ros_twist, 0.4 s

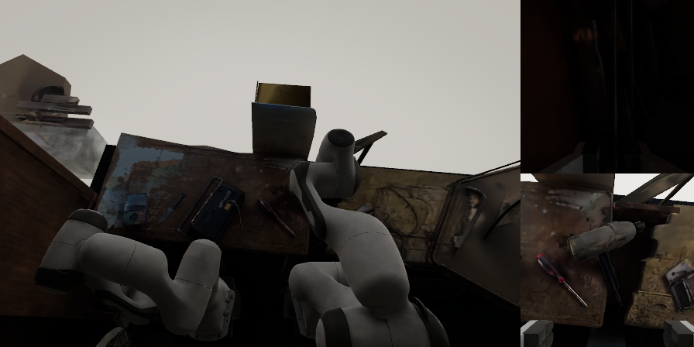R 326 -206 312, 0 -1 -100, -2 -100 1, 78. L -19 527 -132, -21 3 -98, 94 -27 -21, 16. Camera -110 12 1247, 45 -1 -89, -1 -100 0

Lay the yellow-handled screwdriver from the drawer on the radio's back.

right_twist: {linear: {x: 0.000, y: 0.000, z: 0.000}, angular: {x: 0.00, y: 0.00, z: 0.00}}
right_gripper: {position: 0.078}
left_twist: {linear: {x: -0.005, y: 0.001, z: 0.005}, angular: {x: 0.00, y: -0.04, z: 0.01}}
left_gripper: {position: 0.010}
